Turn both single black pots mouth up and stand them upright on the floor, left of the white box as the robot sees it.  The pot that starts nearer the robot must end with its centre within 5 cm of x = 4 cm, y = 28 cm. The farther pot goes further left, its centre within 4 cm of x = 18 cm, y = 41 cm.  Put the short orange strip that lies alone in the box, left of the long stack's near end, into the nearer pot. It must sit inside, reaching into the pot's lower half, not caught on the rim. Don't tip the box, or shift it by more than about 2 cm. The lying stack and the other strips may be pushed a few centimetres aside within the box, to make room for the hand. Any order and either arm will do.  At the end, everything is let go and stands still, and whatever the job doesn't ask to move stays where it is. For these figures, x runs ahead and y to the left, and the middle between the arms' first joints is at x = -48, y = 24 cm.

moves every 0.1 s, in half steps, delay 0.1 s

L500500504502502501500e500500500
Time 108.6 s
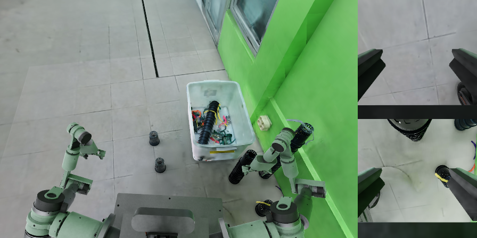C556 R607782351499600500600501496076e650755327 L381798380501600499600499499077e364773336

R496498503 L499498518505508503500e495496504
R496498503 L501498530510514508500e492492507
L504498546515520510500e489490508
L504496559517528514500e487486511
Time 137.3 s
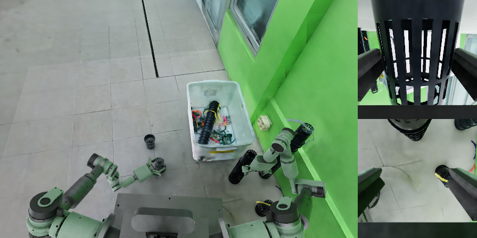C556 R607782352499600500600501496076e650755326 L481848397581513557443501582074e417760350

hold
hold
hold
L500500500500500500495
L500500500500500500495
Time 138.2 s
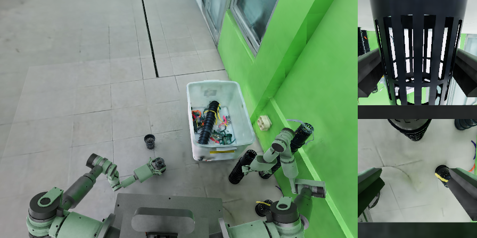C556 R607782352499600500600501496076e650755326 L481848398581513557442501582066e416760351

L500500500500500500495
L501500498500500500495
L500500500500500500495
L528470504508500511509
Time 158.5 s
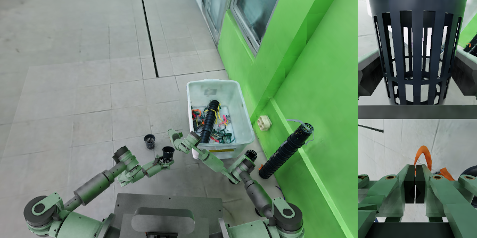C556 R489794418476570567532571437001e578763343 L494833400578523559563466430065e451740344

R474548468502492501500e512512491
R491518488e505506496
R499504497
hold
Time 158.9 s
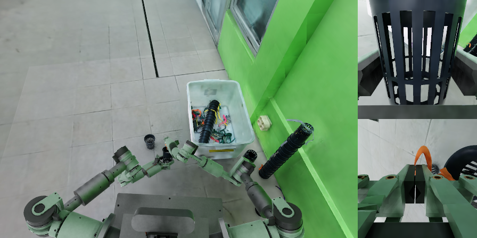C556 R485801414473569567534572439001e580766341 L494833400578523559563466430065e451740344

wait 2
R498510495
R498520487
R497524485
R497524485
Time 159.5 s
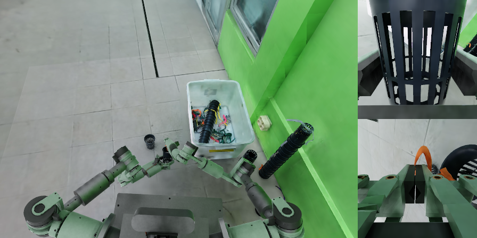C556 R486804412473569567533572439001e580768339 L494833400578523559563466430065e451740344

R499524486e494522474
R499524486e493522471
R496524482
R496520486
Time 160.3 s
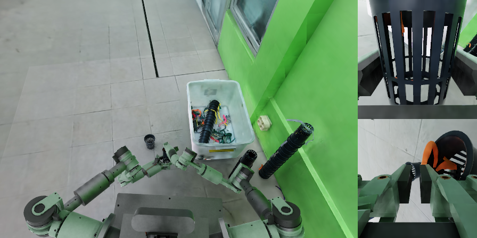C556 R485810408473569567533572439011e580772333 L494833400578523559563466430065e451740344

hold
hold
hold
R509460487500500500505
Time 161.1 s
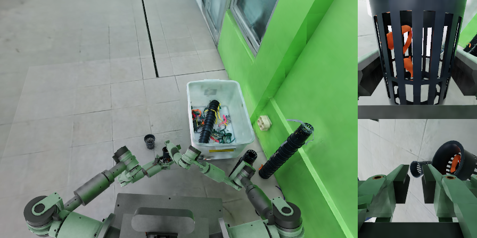C556 R490791404473569567534572439019e580768338 L494833400578523559563466430065e451740344

R534398492500500500506e484476521
R534398492500500500508e477476517
R532398492499502502506
R516442495500500500505
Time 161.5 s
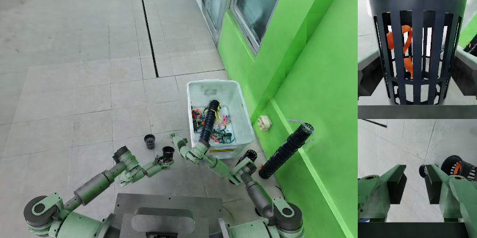C556 R498769402474570567533571438027e578763343 L494833400578523559563466430065e451740344

R503484499
hold
hold
hold
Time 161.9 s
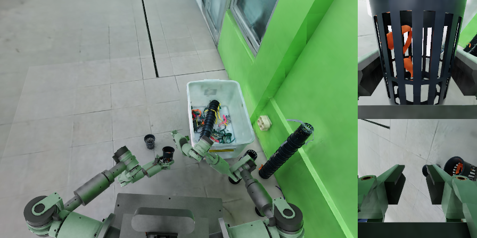C556 R498767402473569567533572439028e577760345 L494833400578523559563466430065e450741345

L503506499501502503500e497502501
L509524500506506506500e483512506
L517542502510510510500e463526514
L518556505513514514500e450534516
L514560512518516517500e441542515
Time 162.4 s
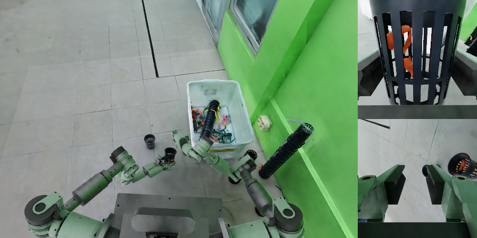C556 R498767402473569567533572439028e577760345 L497841400580524554559476423065e444745346

L503558515522514519500e438544514
L494550519523512517500e441540508
L491538520520510513500e450534504
L491524513511506509500e470520501
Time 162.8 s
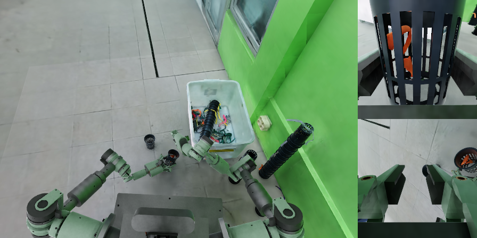C556 R498767402473569567533572439028e577760345 L498851404583525550553497415065e433752349

L495510504e490506501
hold
hold
hold
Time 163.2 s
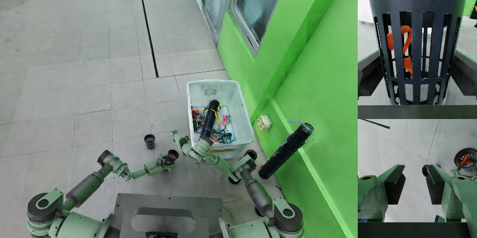C556 R498767402473569567533572439028e577760345 L497852405583526550552499414065e430755348

hold
L500512500
L500524500
L499520497
L496520498
L496526498
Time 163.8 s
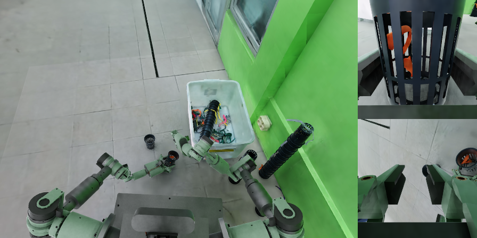C556 R498767402473569567533572439028e577760345 L497856405583526550552499414065e428759346

L490522492e498522478
L487512491e506512485
L489510491
L489512491
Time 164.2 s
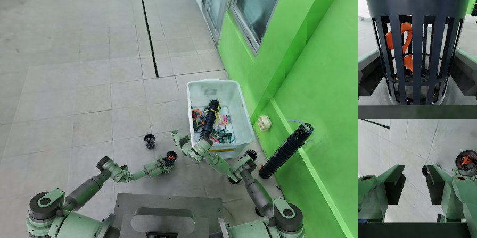C556 R498767402473569567533572439028e577760345 L496858404583525550552499414066e427762343

L489512491
L488508493
L491504495499500502514
L498502499500500500510
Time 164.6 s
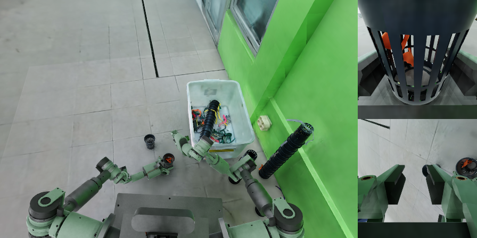C556 R498767402473569567533572439028e577760345 L493861402583526550552499415067e426763342

L500502500500500500508
hold
hold
hold
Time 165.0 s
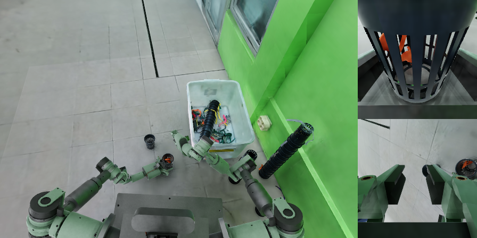C556 R498767402473569567533572439028e577760345 L493861402583526550552499414074e426763343

hold
L492496493
L480494487
L477492487
L477492487e514494499
L486494492e516498493
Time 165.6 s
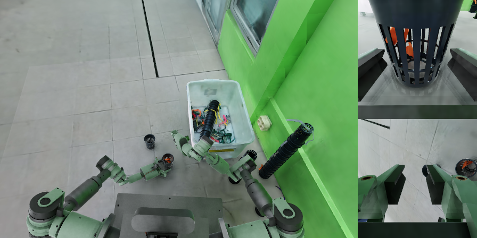C556 R498767402473569567533572439028e577760345 L488860400582526550552499415074e428760345

L471462482
L449424467
L442410468
L446412470
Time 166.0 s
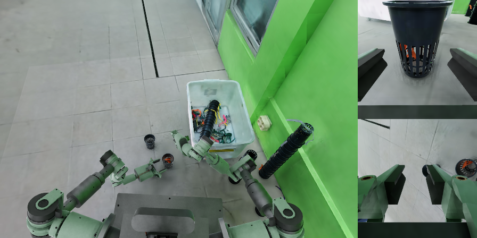C556 R498767402473569567533572439028e577760345 L479847394583526550552499415074e433753348

L468452483e524474506
L494484499e519498490
hold
hold
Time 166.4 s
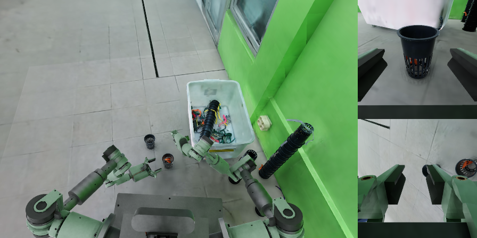C556 R498767402473569567533572439028e577760345 L475841392583526550552499415074e436748350

hold
hold
hold
hold
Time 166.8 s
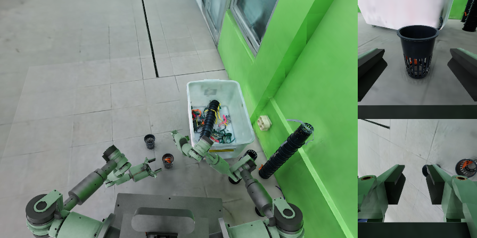C556 R498767402473569567533572439028e577760345 L475841392583526550552499415074e436748350

hold
hold
hold
hold
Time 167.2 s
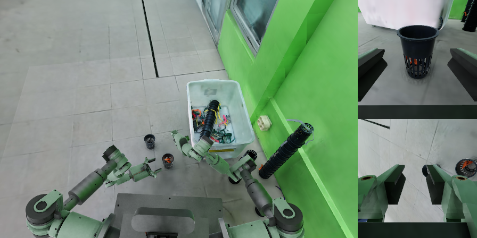C556 R498767402473569567533572439028e577760345 L475841392583526550552499415074e436748350

hold
hold
hold
hold
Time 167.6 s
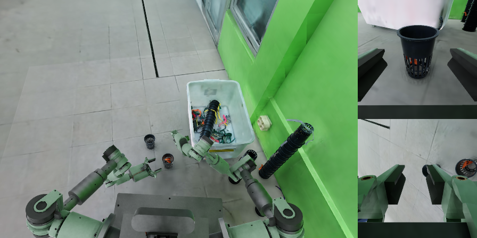C556 R498767402473569567533572439028e577760345 L475841392583526550552499415074e436748350

done
